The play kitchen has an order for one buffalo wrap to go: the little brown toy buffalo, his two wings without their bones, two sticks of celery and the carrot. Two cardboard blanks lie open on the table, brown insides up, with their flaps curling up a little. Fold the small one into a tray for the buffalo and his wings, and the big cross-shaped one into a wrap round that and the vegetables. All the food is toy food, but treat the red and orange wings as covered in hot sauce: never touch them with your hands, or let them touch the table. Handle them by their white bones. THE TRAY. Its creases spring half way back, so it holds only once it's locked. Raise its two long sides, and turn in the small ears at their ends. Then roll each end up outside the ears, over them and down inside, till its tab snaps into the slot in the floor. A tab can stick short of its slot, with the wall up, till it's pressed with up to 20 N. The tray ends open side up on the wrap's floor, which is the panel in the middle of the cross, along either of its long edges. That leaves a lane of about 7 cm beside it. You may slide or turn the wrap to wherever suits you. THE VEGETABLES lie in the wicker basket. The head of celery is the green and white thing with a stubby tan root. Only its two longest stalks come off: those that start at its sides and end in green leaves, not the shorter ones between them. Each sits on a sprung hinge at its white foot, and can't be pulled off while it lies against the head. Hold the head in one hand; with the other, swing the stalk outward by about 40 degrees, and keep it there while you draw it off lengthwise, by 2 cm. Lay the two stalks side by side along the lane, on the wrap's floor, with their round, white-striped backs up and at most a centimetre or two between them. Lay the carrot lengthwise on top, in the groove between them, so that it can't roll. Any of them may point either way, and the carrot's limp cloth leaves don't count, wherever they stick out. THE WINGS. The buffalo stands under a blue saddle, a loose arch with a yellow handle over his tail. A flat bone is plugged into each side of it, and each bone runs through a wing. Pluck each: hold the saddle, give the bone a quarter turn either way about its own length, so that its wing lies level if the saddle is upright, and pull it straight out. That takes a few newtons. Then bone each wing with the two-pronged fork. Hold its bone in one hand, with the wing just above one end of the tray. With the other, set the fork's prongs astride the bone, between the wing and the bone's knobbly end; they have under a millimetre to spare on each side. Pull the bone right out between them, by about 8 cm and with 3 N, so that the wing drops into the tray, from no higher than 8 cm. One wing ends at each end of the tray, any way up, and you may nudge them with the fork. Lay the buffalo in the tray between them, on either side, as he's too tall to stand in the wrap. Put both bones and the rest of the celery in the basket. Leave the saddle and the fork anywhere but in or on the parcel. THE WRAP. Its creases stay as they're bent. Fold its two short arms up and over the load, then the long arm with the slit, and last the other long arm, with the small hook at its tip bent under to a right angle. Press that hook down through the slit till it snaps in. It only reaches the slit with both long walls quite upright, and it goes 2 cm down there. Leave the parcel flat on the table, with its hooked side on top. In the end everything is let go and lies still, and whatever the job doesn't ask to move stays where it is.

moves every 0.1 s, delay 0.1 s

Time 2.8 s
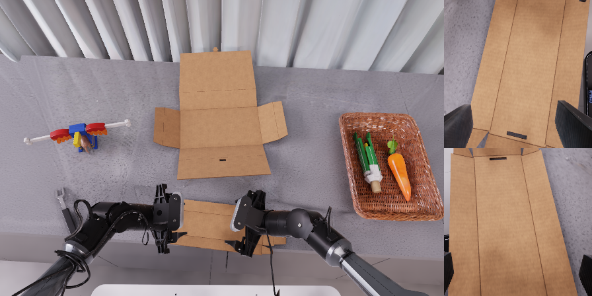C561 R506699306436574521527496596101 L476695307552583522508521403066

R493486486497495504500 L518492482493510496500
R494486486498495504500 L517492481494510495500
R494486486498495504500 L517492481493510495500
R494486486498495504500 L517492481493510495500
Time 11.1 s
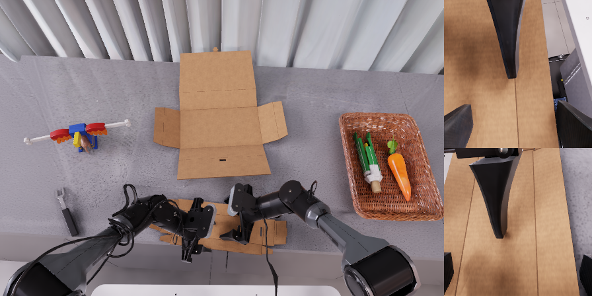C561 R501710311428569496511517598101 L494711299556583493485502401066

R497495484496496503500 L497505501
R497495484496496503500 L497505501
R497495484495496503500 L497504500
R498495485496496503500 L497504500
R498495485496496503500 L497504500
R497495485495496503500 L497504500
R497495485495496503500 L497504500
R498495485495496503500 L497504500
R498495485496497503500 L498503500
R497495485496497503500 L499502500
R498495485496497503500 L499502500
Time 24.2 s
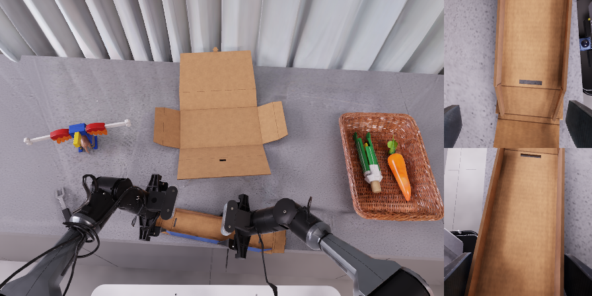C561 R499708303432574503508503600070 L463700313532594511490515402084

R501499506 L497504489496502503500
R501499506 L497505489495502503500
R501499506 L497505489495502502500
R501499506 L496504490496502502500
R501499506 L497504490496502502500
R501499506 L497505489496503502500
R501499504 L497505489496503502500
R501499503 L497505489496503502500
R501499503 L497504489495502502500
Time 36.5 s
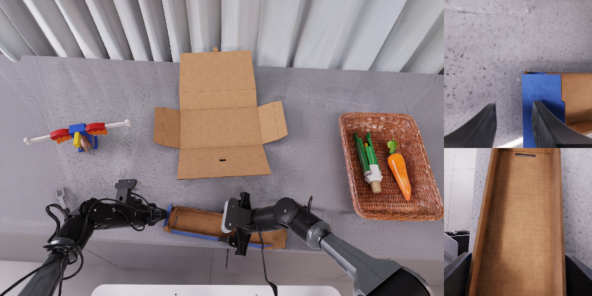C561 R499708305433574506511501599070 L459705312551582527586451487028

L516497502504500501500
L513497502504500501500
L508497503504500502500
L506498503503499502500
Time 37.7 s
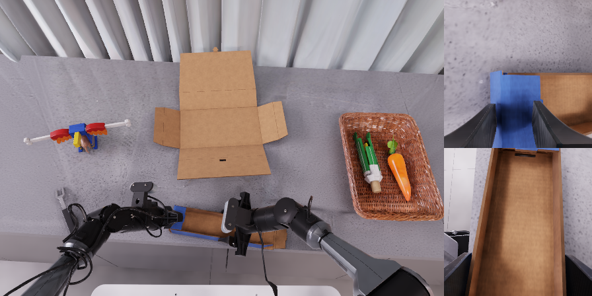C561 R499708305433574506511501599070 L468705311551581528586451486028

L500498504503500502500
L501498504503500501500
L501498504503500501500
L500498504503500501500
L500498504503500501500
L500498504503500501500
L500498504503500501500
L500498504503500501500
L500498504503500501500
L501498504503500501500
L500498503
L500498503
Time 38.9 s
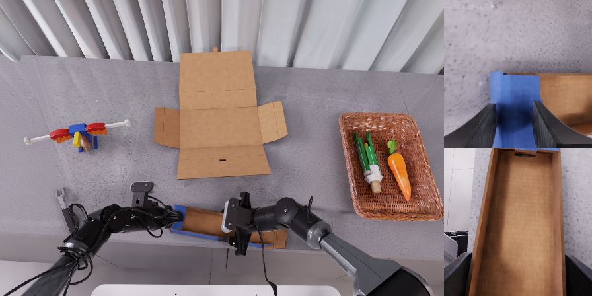C561 R500708305433574507511501599070 L468705311551581529586451485028

L500498502
L500498502
L500499502
L500499502
L500498502
L500498502
L500499502
L500498502
L500498502
R500500499500499500505 L500499502
R500500499500499500505 L500498502
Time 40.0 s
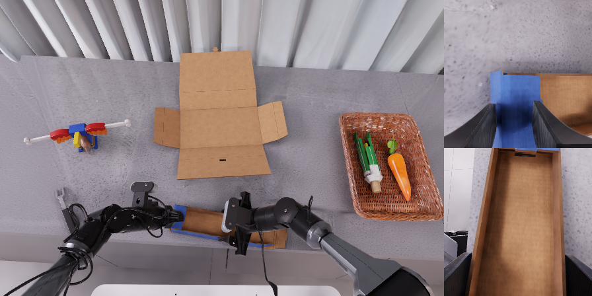C561 R500708305433574507511501599071 L468705311551581529586451485028

L499498502
L499499502
L499498502
L499498502
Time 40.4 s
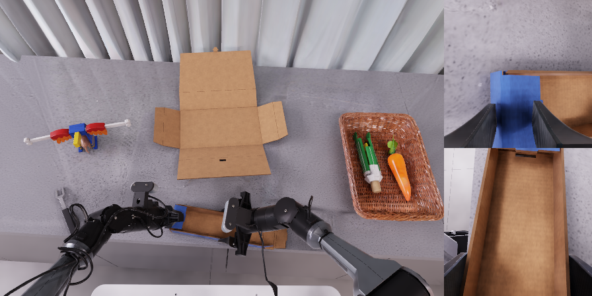C561 R500708305433574507511501599074 L468705311551581529586451485028

L498502501501500505500
L497505501502500510500
L497505503503500513493
L496502505504500513493
L496504505504500516500
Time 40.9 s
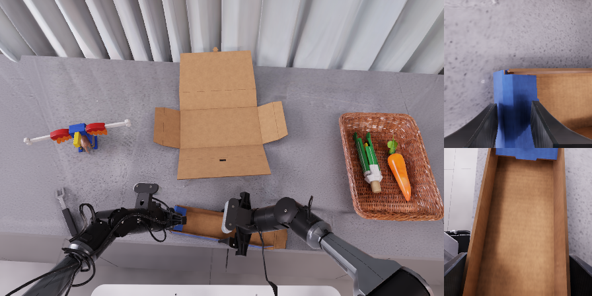C561 R499708305433574506510501599075 L468707311544585530590460483024

L496506504504500518500
L496506505505499519500
L496504506505499520500
L494505506505499520500
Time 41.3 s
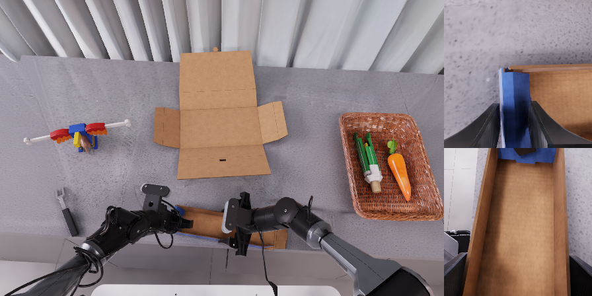C561 R499708305433574506510501599075 L468709310528591532596477482022

L492505505505500518500
L491504506504500514500
L491502507505500514500
L492500508506500516500
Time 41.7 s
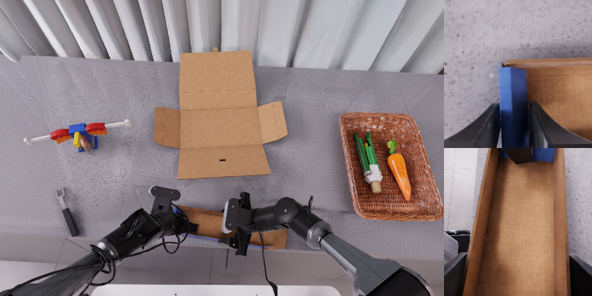C561 R499708305433574506510501599075 L468711309513594533598492482022

L492496510507500512489
L492494512507501508489
L492493513506502504482
L495491513506503503487
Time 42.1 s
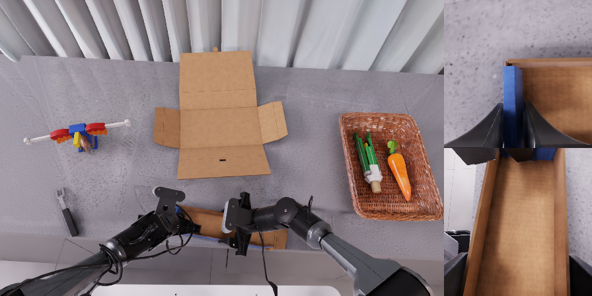C561 R499708305433574506510501599075 L467711310506593535599500483011

L495491513506503503492
L496492512506503503492
L496492511506503503492
L496492511506502503492
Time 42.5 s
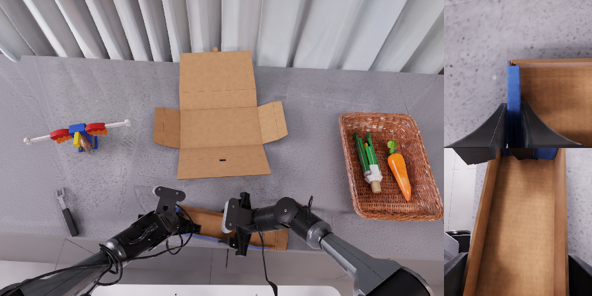C561 R499708305433574506510502599075 L467711310506593536598501483008

L495492512506502503492
L495492512506502503492
L495492512506502503492
L495492512506502503492
L495492512506502503492
L495492512506502503492
L495492512506502503492
L495492512506502503492
L496493510505502503492
L497494507504501502492
L498496505
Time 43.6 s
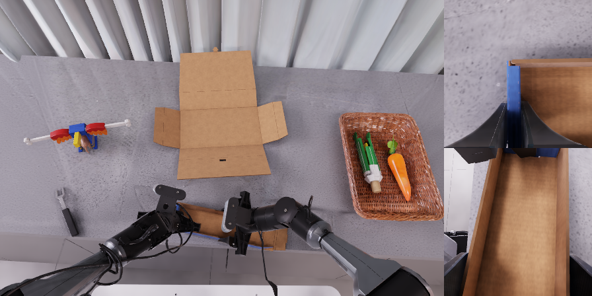C561 R499708306433574507511501599075 L467710312505592538598503481008

R500501498 L498497504
R500501498 L498497503
R500501498 L498497503
R500501498 L498497504
R500501498 L498497504
R500501498 L498497503
R500501498 L498497503
L498497503
L498497503
L498497504
L498497503
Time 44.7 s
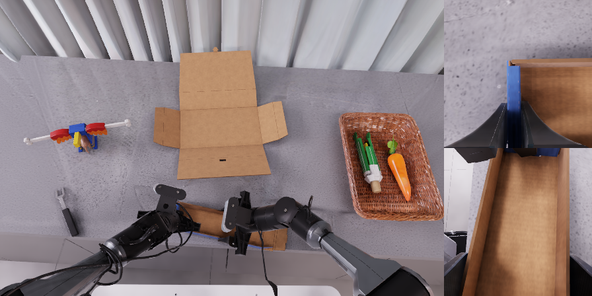C561 R499708306433574507511501599075 L467710312504592539598504480008

L498498502
L498498502
R499498499500500500510 L498498502
R498496500501501501510 L499498502
R514494500502502495506 L499498502
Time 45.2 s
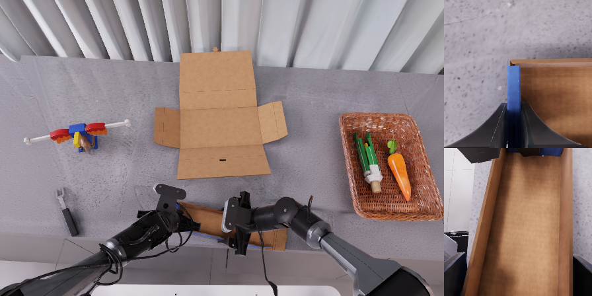C561 R499708305432573506511501599081 L467709312504592540598504480008

R530493500503504488500
R531493500503504488500
R536493499503504487500
R540492500504504485500
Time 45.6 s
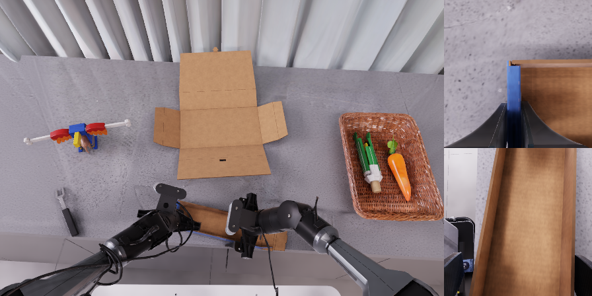C561 R506706303440580507512500599085 L467709313504591540598504480008

R533493502504504488500
R533493502504504488500
R532492503505504488500
R532492503505504488500
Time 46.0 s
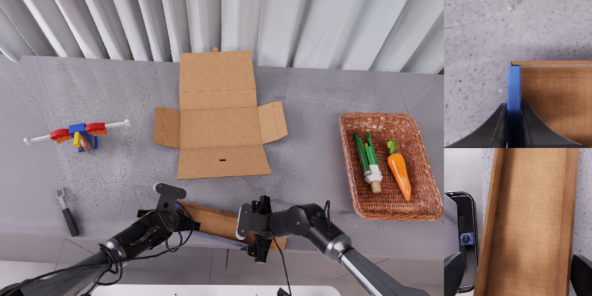C561 R516705301453588509514498599085 L467709313504591540598504480008

R523494506505504492500
R519494507505503494500
R518495507504503494500
R518495507504503494500
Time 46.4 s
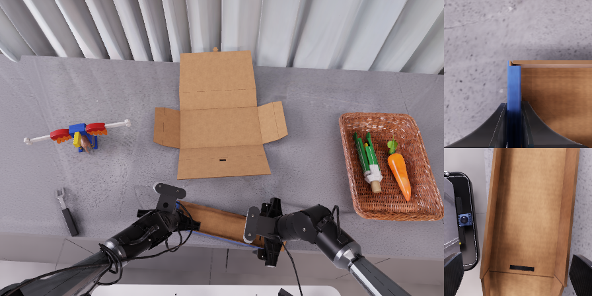C561 R523703299462592510515496599085 L467709313504591540598504480008

R515495509505503495500
R513495511506502496500
R511494512506502496500
R511494511506502496500
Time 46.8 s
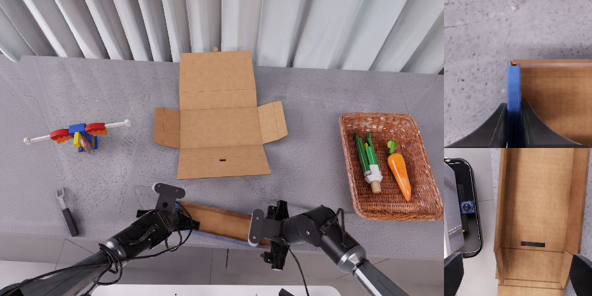C561 R528703297468594509516497599085 L466709313504592540598504482008

R511494512506502497500
R509494512506502498500
R505495513506501499500
R503496513506501499500
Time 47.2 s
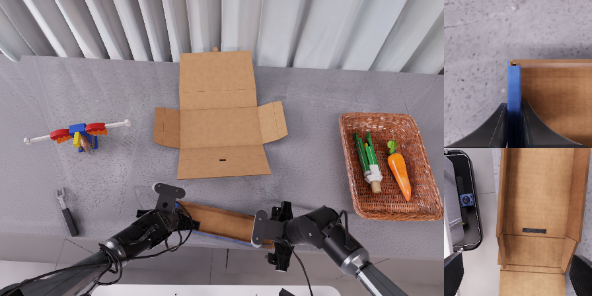C561 R530703296471595509517496599085 L466709313504592540598504481008

R502496514506501500500
R502496514506501500500
R501496514506501500500
R501496514506501500500
R501496514506501500500
R501496513506501500500
R501496513506501500500
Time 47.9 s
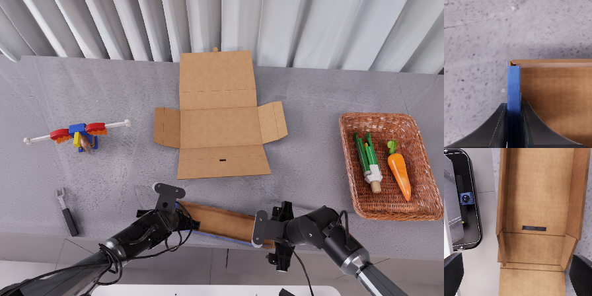C561 R531703296472596509517496598085 L466709313504592540598504481008

R501496512505501500500
R500496512505501501500
R500496512505501501500
R500497511505501501500
R500497511505501501500
R499496511505500501500
R499497511505500501500
R499497511505501501500
R499496511505501501500
R499497511505501501500
R499497511505500501500
R499497511505500501500
R499497511505500501500
R499497511505500501500
R500497511505501501500
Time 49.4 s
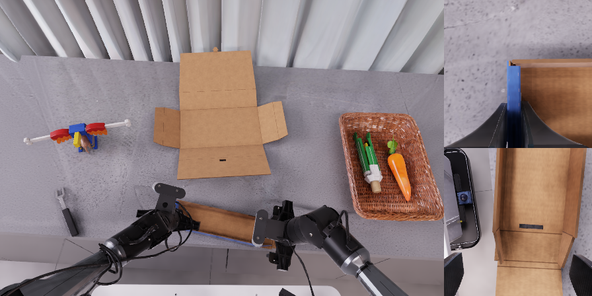C561 R531702297472596510517495598085 L466709313504591540598504481008

R500497509504501500500
R500498506
R500498505
R500498504
